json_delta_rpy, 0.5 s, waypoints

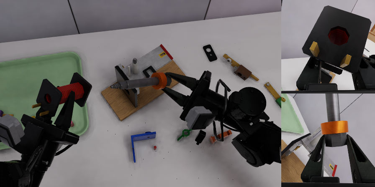R 355 -54 225, 57 82 12, 50 -46 73, 31. L 315 160 310, 85 -48 20, -52 -76 38, 34. Camera 71 47 912, 36 -5 -93, -14 -99 0

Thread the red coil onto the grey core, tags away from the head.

{"right": {"position": {"x": 0.0, "y": -0.1, "z": 1.1}, "rotation": {"roll": 0.1, "pitch": -0.1, "yaw": 0.0}, "grip": 0.00}, "left": {"position": {"x": 4.5, "y": -6.3, "z": -4.4}, "rotation": {"roll": -0.2, "pitch": 0.5, "yaw": 0.0}, "grip": 0.00}}
